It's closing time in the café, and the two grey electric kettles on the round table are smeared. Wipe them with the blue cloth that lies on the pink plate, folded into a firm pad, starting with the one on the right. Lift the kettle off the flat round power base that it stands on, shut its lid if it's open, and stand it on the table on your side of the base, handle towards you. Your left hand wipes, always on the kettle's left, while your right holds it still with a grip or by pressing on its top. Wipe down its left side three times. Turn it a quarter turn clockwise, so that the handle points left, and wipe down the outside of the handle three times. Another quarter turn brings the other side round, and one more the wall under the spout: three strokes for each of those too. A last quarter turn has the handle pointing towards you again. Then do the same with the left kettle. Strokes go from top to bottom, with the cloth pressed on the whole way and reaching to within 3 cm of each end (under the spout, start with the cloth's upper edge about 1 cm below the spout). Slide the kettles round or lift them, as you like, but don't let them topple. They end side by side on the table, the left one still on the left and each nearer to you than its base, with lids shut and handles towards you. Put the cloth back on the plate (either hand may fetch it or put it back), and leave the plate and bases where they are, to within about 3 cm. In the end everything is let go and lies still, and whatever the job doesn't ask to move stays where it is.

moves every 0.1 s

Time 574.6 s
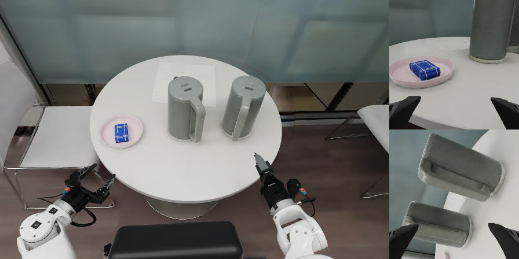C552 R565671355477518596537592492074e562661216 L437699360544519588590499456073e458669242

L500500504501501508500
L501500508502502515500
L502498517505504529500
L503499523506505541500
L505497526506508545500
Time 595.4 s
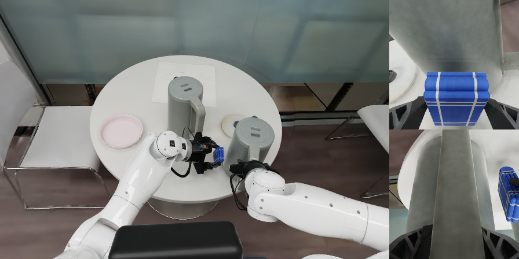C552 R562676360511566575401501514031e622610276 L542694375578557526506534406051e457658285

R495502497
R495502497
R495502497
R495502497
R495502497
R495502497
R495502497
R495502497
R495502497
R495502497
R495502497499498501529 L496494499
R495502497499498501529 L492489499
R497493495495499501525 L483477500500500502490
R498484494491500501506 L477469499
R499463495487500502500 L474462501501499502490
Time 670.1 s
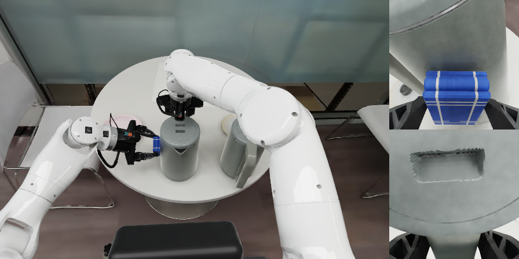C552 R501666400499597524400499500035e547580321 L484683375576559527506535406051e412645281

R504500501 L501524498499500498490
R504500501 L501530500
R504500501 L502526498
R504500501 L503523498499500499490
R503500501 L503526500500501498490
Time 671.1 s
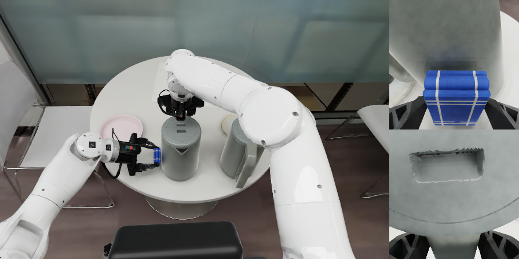C552 R502666400500597524400500501035e547580321 L483697374578558525506533406051e415648280

L492447501e488492497
L502436502502500502490e492492502
L505438502502500503490
L509453502
L510467503
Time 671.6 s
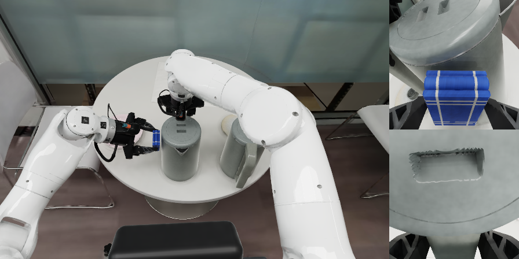C552 R502666400500597524400500501035e547580321 L485671374575561527505534406051e412644282

L507489500
L506501500
L504517499
L503529499499501498490
L504537497
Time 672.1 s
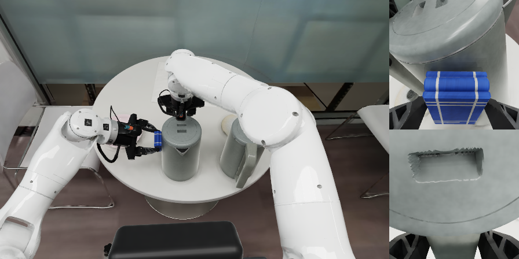C552 R502666400500597524400500501035e547580321 L486676375576560527505535407051e413645282

L504539497
L504524497499500498490
L502525497
L500531498
L501525497
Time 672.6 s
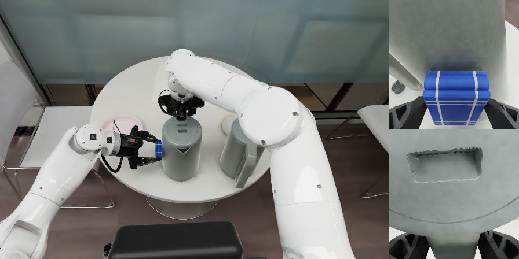C552 R503666400500597525400500501035e547580321 L486691375577558527506535406051e416648280

L502523498499500498490
L503526500
L505528498
L504521497
R498500500 L495500498
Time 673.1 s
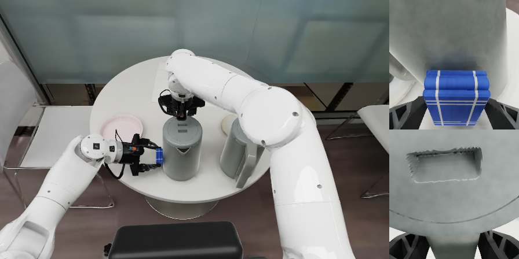C552 R503666400501597525400500501035e547580321 L486701375577557527507535406051e418650280

R498500500 L487486497
R498500500 L486462499500500501490
R498499500 L491447501
R498499500 L502437502502501502490e492491504
R498500500 L504438502501501503490e495490508
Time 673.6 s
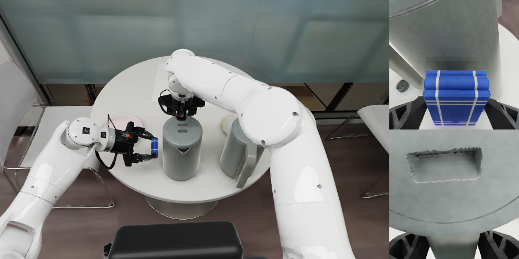C552 R503666400501597525400500501035e547580321 L483680374576560525505533406051e413646280

R498500500 L507452502
R498500499 L507466503
R498499499 L505489501
R498499499 L505501500
R498500499 L504518500
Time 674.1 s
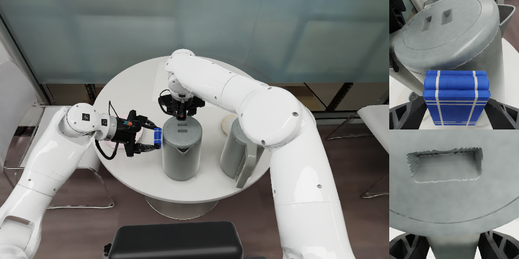C552 R503666400501597525400500501035e547580321 L486671375576560526505535406051e413644282

R498500499 L504529500
R498500499 L504536499499499499490
R498499499 L505538498499500498490
R498499499 L506526497
R498500499 L507525497499500498490
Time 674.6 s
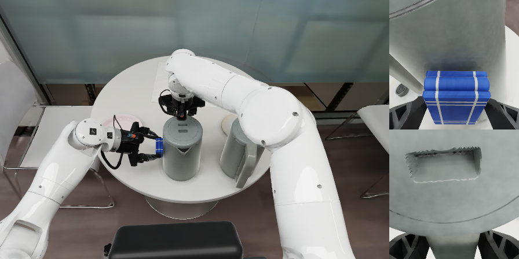C552 R503666400501597525400501501035e547580321 L486685375576559527506535407051e416648281

R497500499 L506530498
R497499499 L505525495
R496499499 L504524495498501498490
R496500499 L502527498
R496500499 L501528497
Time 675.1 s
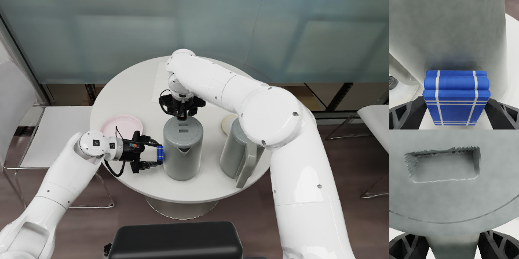C552 R504666400501597525400501501035e547580321 L487698375577557527507535406051e418650280

R496500499 L503520497499501498490
R496500499 L488495498500500499490
R496500499 L473474497499500501490
R497500499 L476476500
R497500499 L491491502
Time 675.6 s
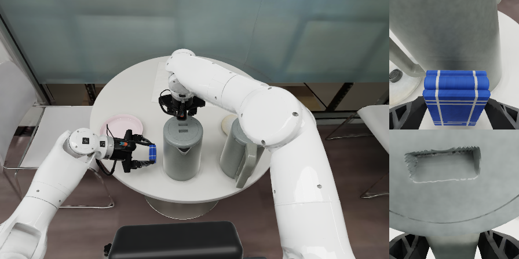C552 R503666400501597525400501501035e547580321 L480694374577558526506534406051e416649279

R497500499 L503500499
R497500499 L503500500
R497500499 L500500500
R497500499 L500500500
R497500499
R497500499
R497500499
R497500499
R497500499
R497500499
R497500499
R497500499
R497500499
R497500499
R499498499499503500490 L499495499
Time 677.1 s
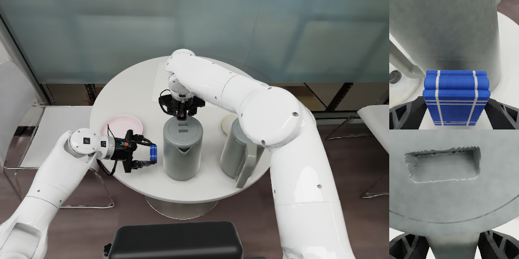C552 R503666400501597524400501502035e547580321 L481694374577558526506534406051e415649279

R502496499499506500490 L498491499500500501490
R508495500499512500490 L498483499501500502490
R514494501499517500490 L497478498501500503490
R521494500499524501490 L497480499
R526494499499528501490 L498486500
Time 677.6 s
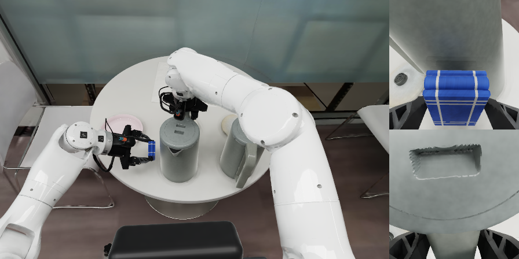C552 R508666398506598519405500532035e547581321 L480687373575560526505534406051e413647278

R528494496497530501490 L499494500
R526494494497530501490 L500497500
R524495492497530502490
R523495489497530503490
R520495486496529504490
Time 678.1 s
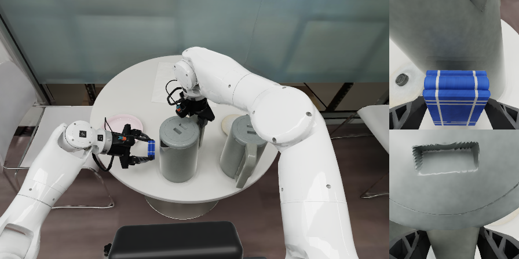C552 R519667391509599507435500576034e553581322 L479686373575560526505534406051e413647278

R519494484497529505490
R517494483498529506490
R514494483498527506490
R511494485498524506490
R507494486499522506490
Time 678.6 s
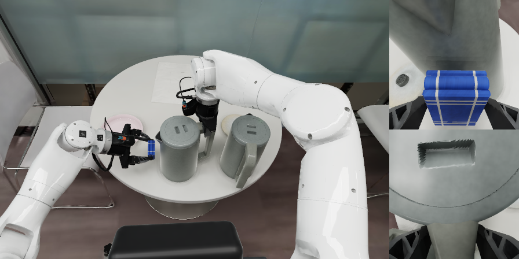C552 R524667381501600499479501598034e565577320 L479686373575560526505534406051e413647278

R505495488500518505490
R504496490500515504490
R503497492500512504490
R502498493500510504490
R502499495500507502490
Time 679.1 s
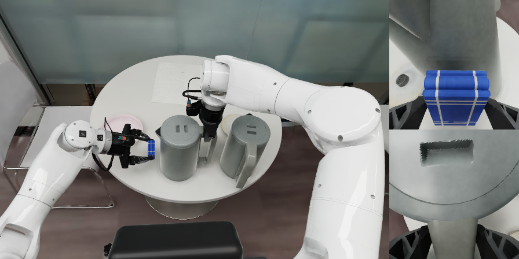C552 R525667377494600500502500600034e574577318 L479686373575560526505535406051e413647278

R501500497500504501490
hold
hold
hold
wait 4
L505500503
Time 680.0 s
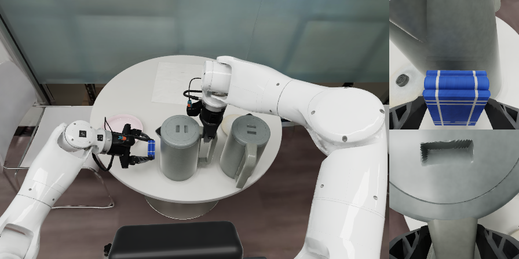C552 R525667376493600500504500600034e575577318 L480685373575560526505534406051e413647278

L511499506
L513499505
L511500502
L507504501
L506506501
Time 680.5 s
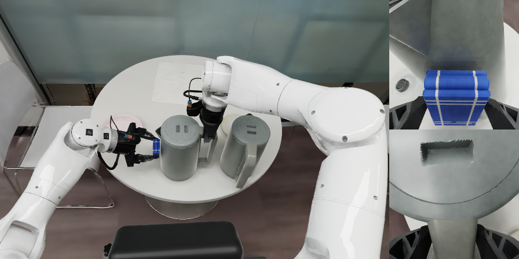C552 R525667376493600500504500600034e575577318 L484686375576560526505534406051e415648280

L504516500
L504526500500500498490
L504533499
L503535498499500498490
L505527498
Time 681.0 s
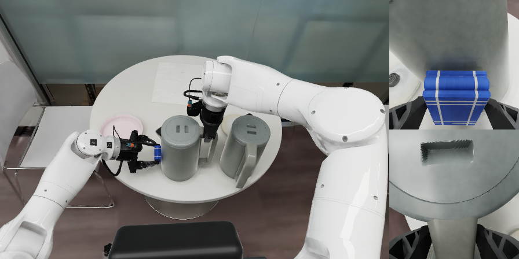C552 R526667376494600500505500600034e575577318 L484698375577558527506535407051e418650280

L506522498499500498490
L499502499499500499490
L490489497499501501490
L492469499500501502490
L498459502500500503490
